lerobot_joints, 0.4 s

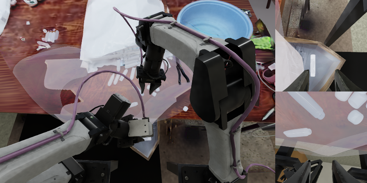R joints 29 132 112 -90 -20 23, 295 -4 88, -44 15 -88, 0 -99 -17, 27. L joints -37 76 23 -14 33 40, 134 14 35, -6 -63 -77, -99 -6 13, 31. Camera 67 10 574, 42 4 -91, 3 -100 -3
{"right_j1.pos": 28.6, "right_j2.pos": 131.7, "right_j3.pos": 111.7, "right_j4.pos": -90.0, "right_j5.pos": -19.8, "right_j6.pos": 22.5, "right_grip.pos": 30, "left_j1.pos": -36.9, "left_j2.pos": 75.5, "left_j3.pos": 23.1, "left_j4.pos": -14.1, "left_j5.pos": 33.0, "left_j6.pos": 39.8, "left_grip.pos": 34}

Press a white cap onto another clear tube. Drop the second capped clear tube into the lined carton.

{"right_j1.pos": 29.3, "right_j2.pos": 134.4, "right_j3.pos": 113.1, "right_j4.pos": -90.5, "right_j5.pos": -7.4, "right_j6.pos": 8.2, "right_grip.pos": 29, "left_j1.pos": -28.8, "left_j2.pos": 72.7, "left_j3.pos": 28.9, "left_j4.pos": -26.7, "left_j5.pos": 35.4, "left_j6.pos": 47.2, "left_grip.pos": 36}
